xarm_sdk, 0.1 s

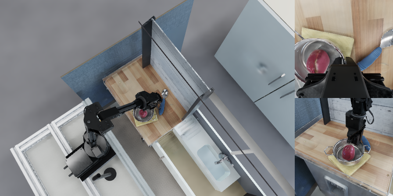R 302 -20 47, -2 0 -100, 98 -20 -2, 6. Camera 125 -196 1110, 17 21 -96, 77 -64 0
arm.set_servo_cartesian([302.3, -19.6, 47.0, -178.8, 0.0, 78.2])
arm.set_gripper_position(107)

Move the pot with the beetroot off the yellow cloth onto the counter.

arm.set_servo_cartesian([301.5, -21.8, 61.5, -179.7, 0.1, 77.6])
arm.set_gripper_position(0)
